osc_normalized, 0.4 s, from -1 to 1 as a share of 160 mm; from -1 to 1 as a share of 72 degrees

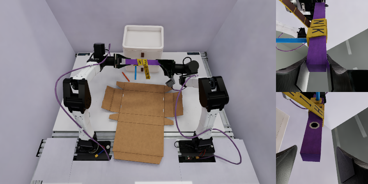R 427 -87 270, 0 100 6, -70 -4 71, 76. L 424 84 279, 0 -100 -7, 73 -5 69, 30. Camera -117 27 853, 51 1 -86, 0 -100 -2

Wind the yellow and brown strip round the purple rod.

[0.012, 0.016, -0.017, 0.000, 0.000, 0.000, -0.75, -0.006, 0.003, 0.009, 0.000, 0.005, 0.001, 1.00]
